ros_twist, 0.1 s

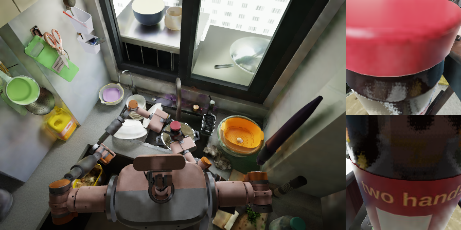R 454 -80 352, 92 36 -19, 36 -93 0, 67. L 460 -72 404, -37 -88 -31, -92 39 0, 78. Camera -173 -20 1507, 56 -4 -83, -4 -100 2

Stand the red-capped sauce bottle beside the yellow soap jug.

right_twist: {linear: {x: 0.000, y: 0.000, z: 0.000}, angular: {x: 0.00, y: 0.00, z: 0.00}}
right_gripper: {position: 0.050}
left_twist: {linear: {x: -0.008, y: -0.010, z: 0.004}, angular: {x: 0.00, y: 0.00, z: 0.00}}
left_gripper: {position: 0.050}
